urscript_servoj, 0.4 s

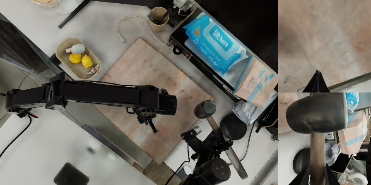R joints -7 65 35 -1 -14 -81, 363 -303 151, 84 15 -52, 54 -21 81, 20. L joints -53 137 125 -80 4 -30, 262 -73 58, -11 -1 -99, -41 -91 6, 1. Camera 180 -122 1022, 14 11 -98, 64 -77 0
servoj([-0.1161, 1.1271, 0.6128, -0.0120, -0.2421, -1.4142]) # right
rq_move(196) # right
servoj([-0.9279, 2.3958, 2.1885, -1.3942, 0.0631, -0.5209]) # left
rq_move(253) # left

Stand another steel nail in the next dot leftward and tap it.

rq_move(255) # right
servoj([-0.8945, 2.1400, 1.7807, -1.0059, -0.0533, -0.4526]) # left
rq_move(255) # left
